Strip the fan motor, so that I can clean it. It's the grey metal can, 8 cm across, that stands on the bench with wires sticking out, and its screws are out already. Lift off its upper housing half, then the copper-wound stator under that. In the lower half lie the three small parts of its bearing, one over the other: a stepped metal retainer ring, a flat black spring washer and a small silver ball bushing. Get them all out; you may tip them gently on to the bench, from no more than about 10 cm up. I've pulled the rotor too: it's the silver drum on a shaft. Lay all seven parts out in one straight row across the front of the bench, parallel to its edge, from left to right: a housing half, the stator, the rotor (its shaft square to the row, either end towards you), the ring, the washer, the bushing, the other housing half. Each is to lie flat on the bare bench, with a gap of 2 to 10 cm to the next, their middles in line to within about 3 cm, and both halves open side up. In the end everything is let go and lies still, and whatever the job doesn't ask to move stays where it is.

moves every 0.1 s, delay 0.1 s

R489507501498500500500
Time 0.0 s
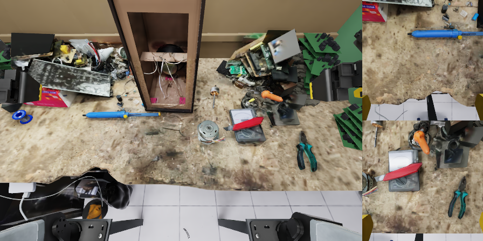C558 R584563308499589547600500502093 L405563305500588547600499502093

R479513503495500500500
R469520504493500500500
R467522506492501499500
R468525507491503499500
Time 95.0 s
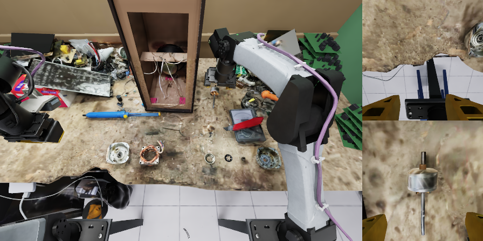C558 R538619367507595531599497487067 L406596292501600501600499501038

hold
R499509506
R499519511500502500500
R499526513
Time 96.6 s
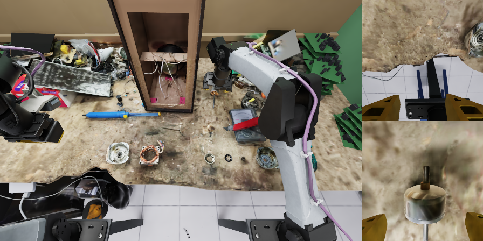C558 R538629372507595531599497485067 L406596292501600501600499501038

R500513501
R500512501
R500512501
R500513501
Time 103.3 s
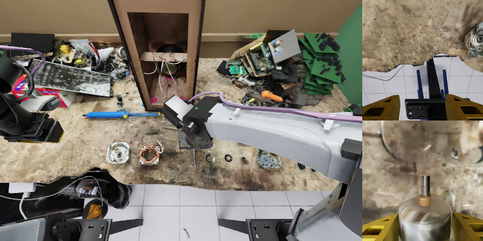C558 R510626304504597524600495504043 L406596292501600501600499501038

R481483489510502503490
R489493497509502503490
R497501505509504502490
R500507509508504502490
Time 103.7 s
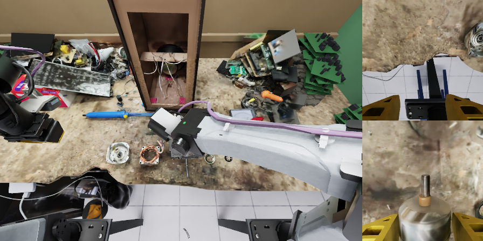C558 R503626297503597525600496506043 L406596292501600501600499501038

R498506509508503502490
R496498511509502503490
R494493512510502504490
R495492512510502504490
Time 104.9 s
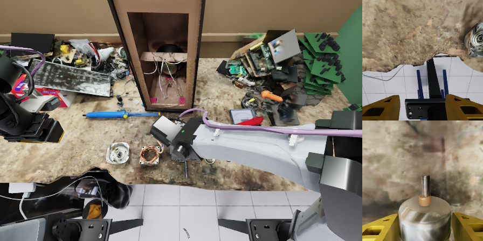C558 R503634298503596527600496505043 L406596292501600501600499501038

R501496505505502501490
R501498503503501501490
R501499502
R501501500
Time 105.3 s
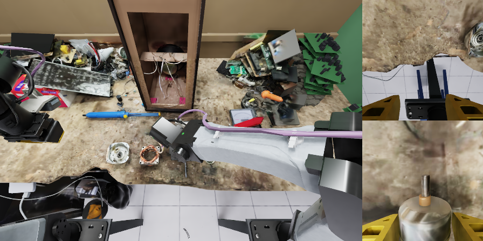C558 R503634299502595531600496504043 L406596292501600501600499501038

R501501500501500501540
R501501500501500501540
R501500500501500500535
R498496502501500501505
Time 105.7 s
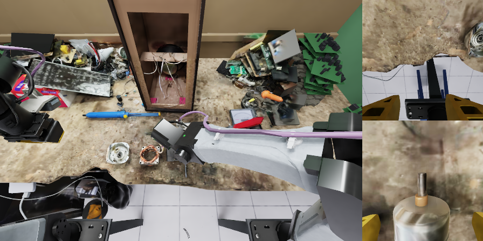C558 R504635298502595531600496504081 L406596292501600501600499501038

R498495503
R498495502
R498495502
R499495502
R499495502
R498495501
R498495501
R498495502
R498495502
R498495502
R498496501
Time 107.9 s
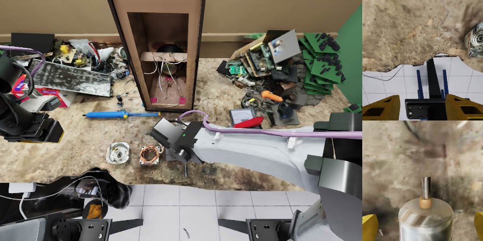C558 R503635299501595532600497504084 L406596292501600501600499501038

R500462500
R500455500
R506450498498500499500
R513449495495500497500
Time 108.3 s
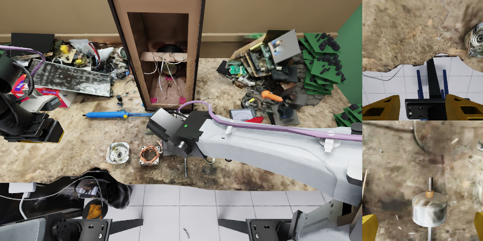C558 R501622300499594534600500503084 L406596292501600501600499501038

R529450490492501496500
R543453486489501496500
R551466481488500496500
R550477480488498497500
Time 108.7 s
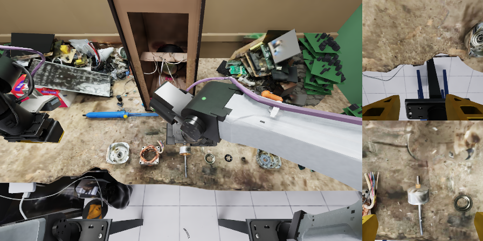C558 R506606301500594533600500500084 L406596292501600501600499501038

R545487479488496497500
R531499481489496497500
R530504481489496496500
R529506481488496497500
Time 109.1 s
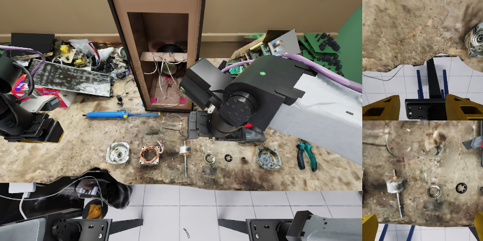C558 R520595299500596529600500498084 L406596292501600501600499501038

R531504483489496498500
R527502484490496499500
R520504484491496499500
R515507485491496499500
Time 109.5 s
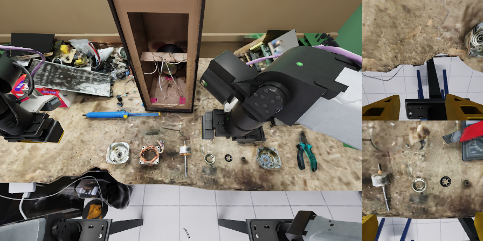C558 R530592297502597524600499498084 L406596292501600501600499501038

R513509486491496498500
R511509487492496499500
R510508488493496499500
R509508488493497500500
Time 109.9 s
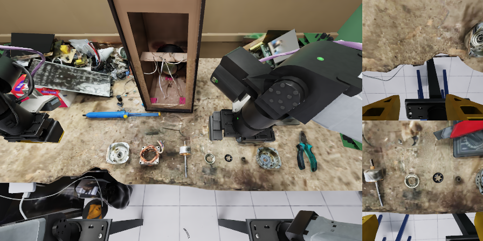C558 R534591295502598522600498499084 L406596292501600501600499501038

R509508489493497500500
R508509489493497500500
R505510490493497500500
R503511490493497500500
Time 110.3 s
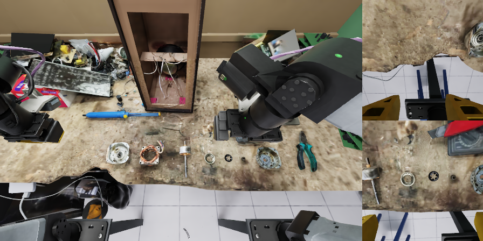C558 R537590294502598521600498499084 L406596292501600501600499501038

R501511491493497500500
R500511491494498500500
R500511492494498500500
R499511492494498500500
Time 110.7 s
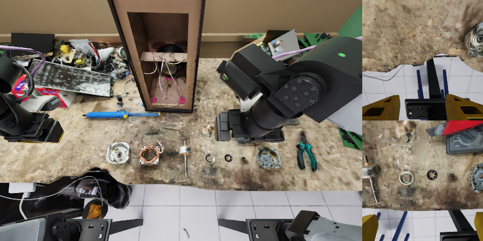C558 R537590294502598520600498499084 L406596292501600501600499501038

R499509494495498500500
R499506496496499500500
R500504498
R500503499
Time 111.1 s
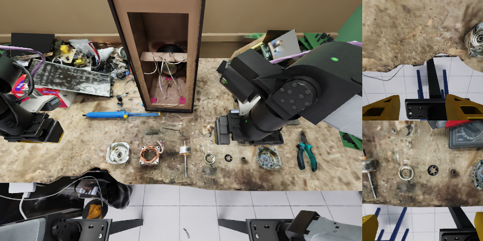C558 R537592292502599516600498501084 L406596292501600501600499501038

R500503500
R500502500
R500502501
R500502501
R500502501
hold
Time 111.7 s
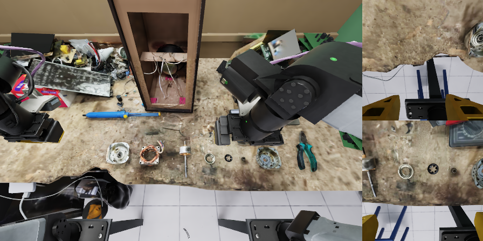C558 R537592292502599515600498501084 L406596292501600501600499501038

hold
hold
hold
hold
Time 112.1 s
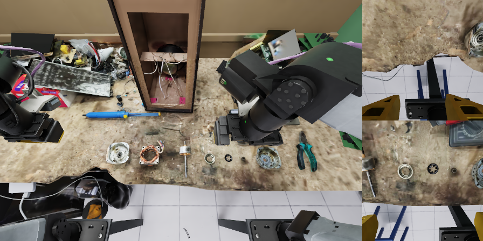C558 R537592292502599515600498501084 L406596292501600501600499501038

hold
hold
hold
hold
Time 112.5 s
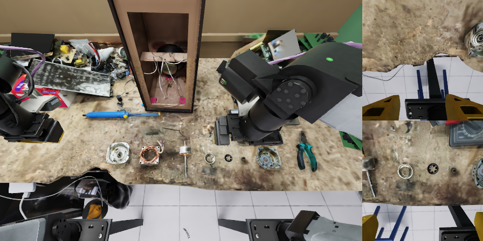C558 R537592292502599515600498501084 L406596292501600501600499501038

hold
hold
hold
hold
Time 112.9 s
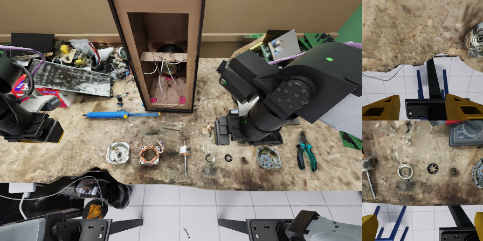C558 R537592292502599515600498501084 L406596292501600501600499501038

done
